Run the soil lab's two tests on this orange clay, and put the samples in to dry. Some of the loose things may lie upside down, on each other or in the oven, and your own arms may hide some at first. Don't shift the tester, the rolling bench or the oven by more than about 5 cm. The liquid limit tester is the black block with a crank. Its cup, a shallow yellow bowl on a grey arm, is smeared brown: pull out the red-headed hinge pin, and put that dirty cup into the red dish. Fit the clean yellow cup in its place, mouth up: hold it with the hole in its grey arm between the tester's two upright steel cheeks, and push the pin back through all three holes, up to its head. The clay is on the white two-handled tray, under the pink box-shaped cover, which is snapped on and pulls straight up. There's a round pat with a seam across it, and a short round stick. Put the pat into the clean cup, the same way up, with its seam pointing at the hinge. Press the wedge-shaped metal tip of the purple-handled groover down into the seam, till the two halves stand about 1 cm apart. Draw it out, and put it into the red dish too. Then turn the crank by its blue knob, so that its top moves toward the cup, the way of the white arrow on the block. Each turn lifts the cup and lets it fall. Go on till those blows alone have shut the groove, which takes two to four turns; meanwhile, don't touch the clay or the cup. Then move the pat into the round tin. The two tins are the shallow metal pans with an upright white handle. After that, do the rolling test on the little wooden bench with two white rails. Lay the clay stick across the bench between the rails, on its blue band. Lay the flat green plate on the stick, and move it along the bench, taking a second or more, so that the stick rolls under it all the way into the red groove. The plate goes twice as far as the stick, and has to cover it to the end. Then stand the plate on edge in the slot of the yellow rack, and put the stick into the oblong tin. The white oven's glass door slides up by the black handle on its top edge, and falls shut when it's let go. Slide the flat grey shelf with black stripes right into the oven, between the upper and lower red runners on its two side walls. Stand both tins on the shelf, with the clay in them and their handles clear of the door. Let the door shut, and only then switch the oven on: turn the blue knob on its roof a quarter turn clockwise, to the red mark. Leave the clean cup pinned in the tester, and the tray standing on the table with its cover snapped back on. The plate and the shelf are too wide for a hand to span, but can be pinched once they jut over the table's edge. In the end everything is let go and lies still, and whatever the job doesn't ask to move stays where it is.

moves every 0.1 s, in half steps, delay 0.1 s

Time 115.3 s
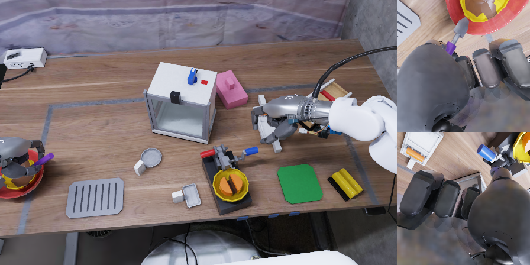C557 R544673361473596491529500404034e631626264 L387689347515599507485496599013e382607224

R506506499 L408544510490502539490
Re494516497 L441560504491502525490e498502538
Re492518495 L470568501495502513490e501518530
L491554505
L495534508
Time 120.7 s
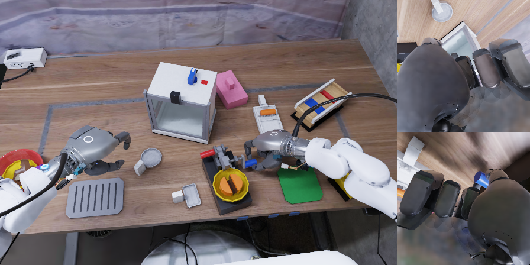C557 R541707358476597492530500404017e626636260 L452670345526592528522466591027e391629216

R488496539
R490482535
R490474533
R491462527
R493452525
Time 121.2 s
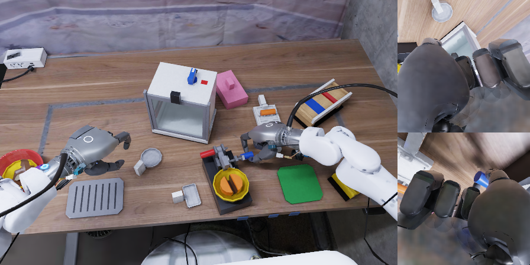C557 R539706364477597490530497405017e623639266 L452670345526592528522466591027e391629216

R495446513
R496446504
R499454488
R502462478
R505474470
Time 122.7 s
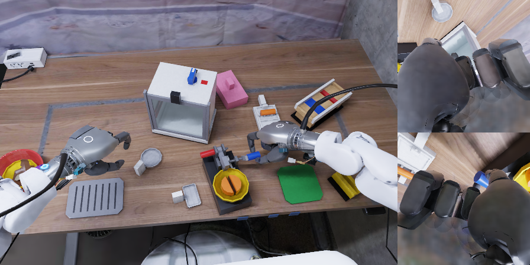C557 R542694356474597496530504405017e629632257 L452670345526592528522466591027e391629216

R502494502
R501492506
R499492506
R499492506
R502496502
R502502496
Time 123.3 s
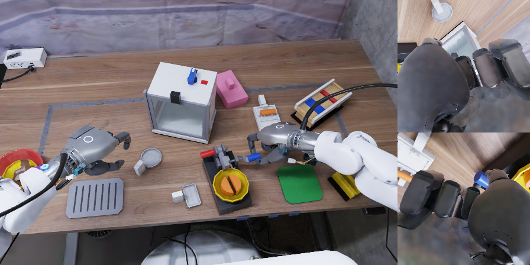C557 R542694355475597495530502405017e629631256 L452670345526592528522466591027e391629216

R505508494
R505510492
R503512494
R503516494
R502516498
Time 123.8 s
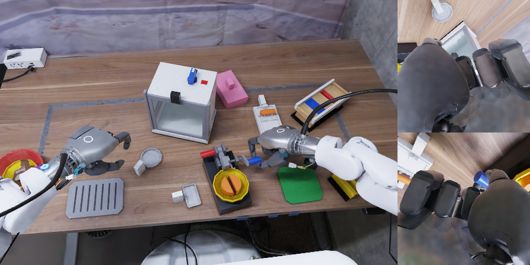C557 R543696353475597495530503405017e629631255 L452670345526592528522466591027e391629216

R502518500
R502516504
R499516506
R499514510
R499512512
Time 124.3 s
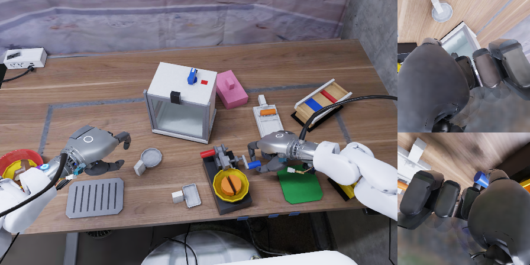C557 R543701352475597495530503405017e629633254 L452670345526592528522466591027e391629216

R498512514
R496510516
R496510518
R496508520
R496506522
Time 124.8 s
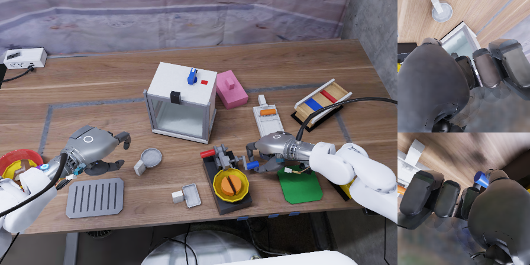C557 R542705354475597495530502405017e627635256 L452670345526592528522466591027e391629216

R495504524
R495500524
R495498524
R493496525
R493494527
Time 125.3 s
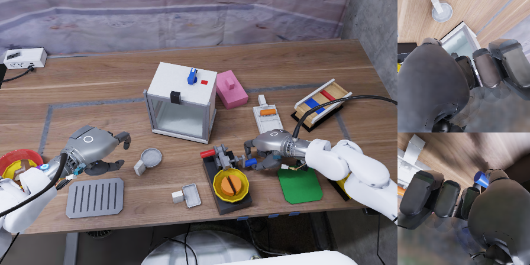C557 R541708358475597494530502405017e625637260 L452670345526592528522466591027e391629216

R493492527
R493490525
R495486526
R495484526
R493480525
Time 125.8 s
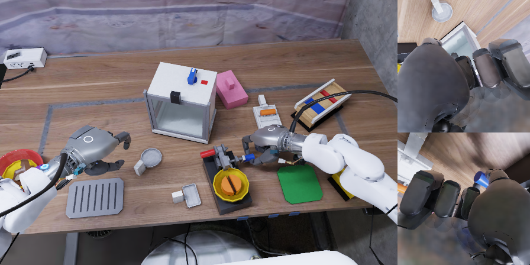C557 R540707362475597494530502405017e623639263 L452670345526592528522466591027e391629216

R493478525
R495476524
R496474522
R496472520
R496472518
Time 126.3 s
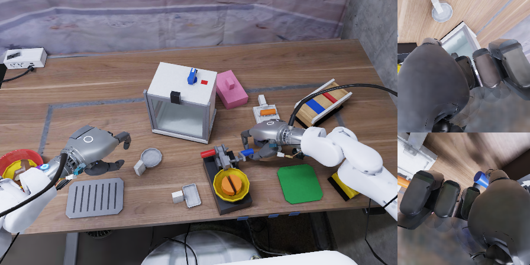C557 R539705365475597494530502405017e623639265 L452670345526592528522466591027e391629216

R496470514
R497470512
R497470508
R497470506
R498472504
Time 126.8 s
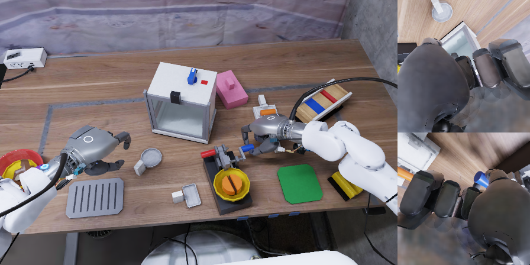C557 R539700366475597494530502405017e623638266 L452670345526592528522466591027e391629216

R498474502
R500474498
R500474496
R501476494
R501478492
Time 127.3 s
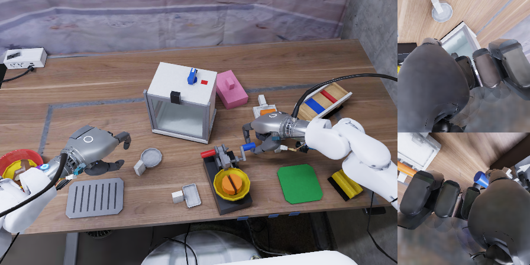C557 R540696365475597495530502405017e624637265 L452670345526592528522466591027e391629216

R501480490
R503482490
R500486496
R500488496
R501488492
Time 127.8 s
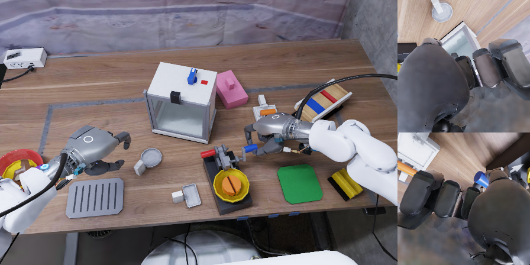C557 R540693362475597495530502405017e626635263 L452670345526592528522466591027e391629216

R501490494
R501492494
R503492492
R503492492
R500494498
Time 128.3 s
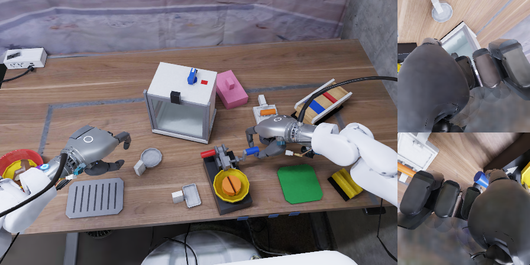C557 R541693360475597495530502405017e627634260 L452670345526592528522466591027e391629216

R498494502
R498494504
R498494504
R498494504
R498494504
R498494504
R500494504
R500494504
R498494504
R500494504
R500494504502500500526 L528502497498504504530
R500494504502500500526 L555504494495508508530
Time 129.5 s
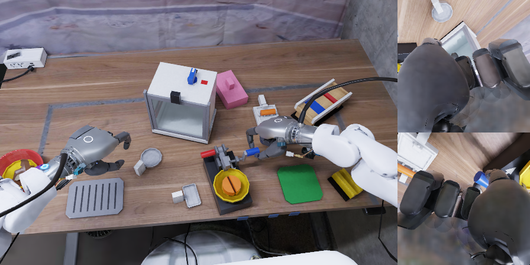C557 R541693359475597495530502405018e628633260 L452671345526592528522466591035e391629217

R500494504502500500518 L590502488493516511515
R502500500 L604500487491518513500
R508474501 L622498485490522515500
R514448504 L630496486492524515500
R527436525504504498500 L636492489494524515500
